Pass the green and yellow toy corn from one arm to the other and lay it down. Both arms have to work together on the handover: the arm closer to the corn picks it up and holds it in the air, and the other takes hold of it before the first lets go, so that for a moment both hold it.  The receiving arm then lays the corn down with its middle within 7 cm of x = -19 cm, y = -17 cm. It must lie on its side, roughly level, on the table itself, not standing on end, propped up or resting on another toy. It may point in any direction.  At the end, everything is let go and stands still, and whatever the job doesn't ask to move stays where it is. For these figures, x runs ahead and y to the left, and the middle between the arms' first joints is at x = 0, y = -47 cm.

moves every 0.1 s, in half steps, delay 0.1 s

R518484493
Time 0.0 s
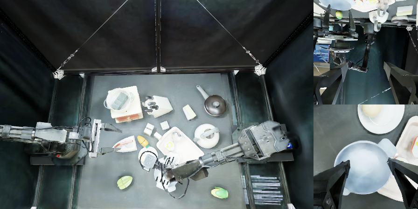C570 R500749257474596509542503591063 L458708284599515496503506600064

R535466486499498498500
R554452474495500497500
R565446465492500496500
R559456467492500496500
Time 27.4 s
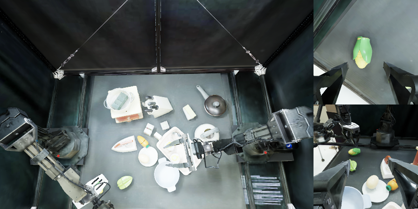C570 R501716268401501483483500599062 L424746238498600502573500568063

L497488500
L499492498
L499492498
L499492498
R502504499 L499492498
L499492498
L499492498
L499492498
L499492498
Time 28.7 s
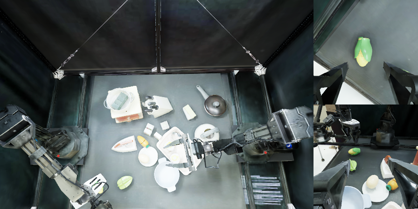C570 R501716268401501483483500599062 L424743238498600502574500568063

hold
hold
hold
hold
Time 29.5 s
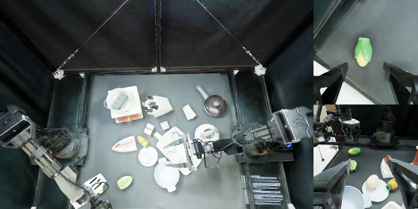C570 R501716268401501483483500599062 L424743238498600502574500568063

hold
hold
hold
hold
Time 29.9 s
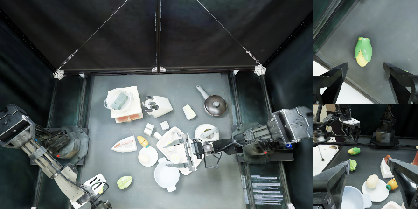C570 R501716268401501483483500599062 L424743238498600502574500568063

done
